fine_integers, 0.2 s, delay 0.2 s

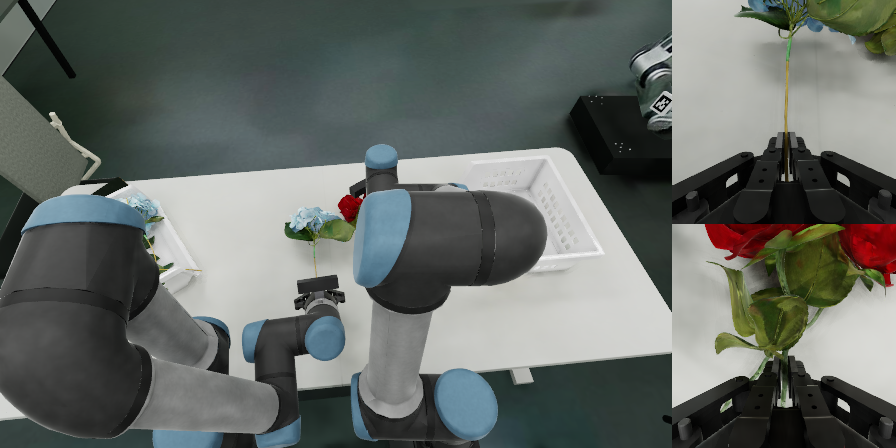R 489 -182 55, -9 -5 -99, 48 -87 0, 6. L 315 8 67, 68 5 -73, 7 -100 -1, 4. Camera -99 -19 976, 57 -4 -82, -9 -100 -2
48949,-18207,5513,30157,7792,-1552,604,31496,766,6732,-28956,-922,-11334,384

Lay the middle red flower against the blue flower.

49527,-12475,14939,30756,5133,-1661,33,31454,-480,6735,-28725,-2025,-11251,0
